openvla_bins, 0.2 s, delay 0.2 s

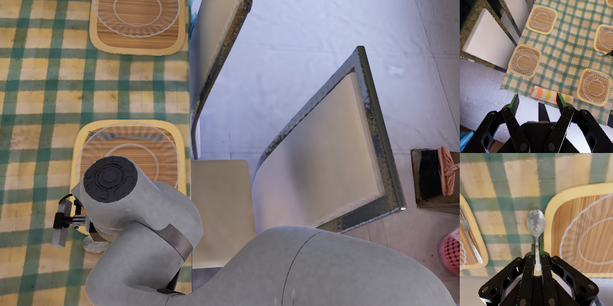R -212 181 805, -18 44 88, -6 -90 43, 11. L -596 439 227, -31 -6 95, 91 -32 27, 87. Camera 859, 15 -40 -91

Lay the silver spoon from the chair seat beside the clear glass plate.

128 130 132 128 128 128 0 128 128 128 128 128 128 254
